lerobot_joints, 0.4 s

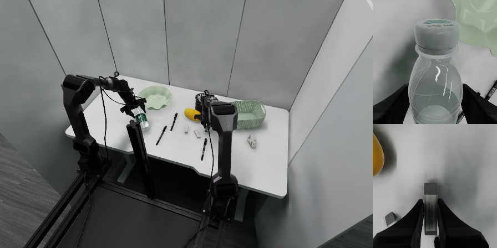R joints 24 122 -82 -9 46 28, 402 -144 35, 17 -1 -99, 2 -100 2, 15. L joints -4 98 -55 -18 38 -24, 337 234 80, 19 -21 -96, 56 -78 28, 60. Camera -412 -293 945, 64 21 -74, 32 -95 0
{"right_j1.pos": 23.9, "right_j2.pos": 121.8, "right_j3.pos": -81.6, "right_j4.pos": -9.2, "right_j5.pos": 46.1, "right_j6.pos": 28.1, "right_grip.pos": 15, "left_j1.pos": -4.4, "left_j2.pos": 98.4, "left_j3.pos": -55.1, "left_j4.pos": -18.2, "left_j5.pos": 38.5, "left_j6.pos": -23.8, "left_grip.pos": 60}

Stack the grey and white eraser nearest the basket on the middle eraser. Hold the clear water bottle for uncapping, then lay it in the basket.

{"right_j1.pos": 26.7, "right_j2.pos": 117.6, "right_j3.pos": -75.8, "right_j4.pos": -4.8, "right_j5.pos": 42.3, "right_j6.pos": 8.2, "right_grip.pos": 0, "left_j1.pos": -18.3, "left_j2.pos": 87.1, "left_j3.pos": -39.2, "left_j4.pos": -18.2, "left_j5.pos": 10.4, "left_j6.pos": -34.5, "left_grip.pos": 45}
